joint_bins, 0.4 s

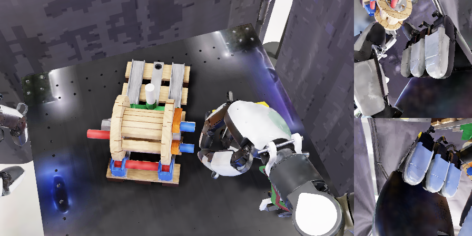R joints -39 -71 45 -106 -68 96, 439 -48 71, 34 84 -42, -93 38 0, 0, tips 34 82 66, 33 57 71, 25 75 6, 39 75 -6, 52 74 -22. L joints 36 -36 62 31 -33 17, 455 212 182, 1 -64 -76, 91 -32 28, 27, tips 23 -95 69, 22 -41 71, 23 -72 9, 39 -70 -3, 56 -67 -12. Camera 171 74 698, 47 -14 -87, -29 -96 0

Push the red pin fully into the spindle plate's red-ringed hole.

132 121 132 132 126 123 0 128 128 128 128 128 128 128 128 128 128 128 128 128 128 128 128 128 128 128 128 128 88 128 128 128 128 128 128 128 128 128 128 128 128 128 128 128
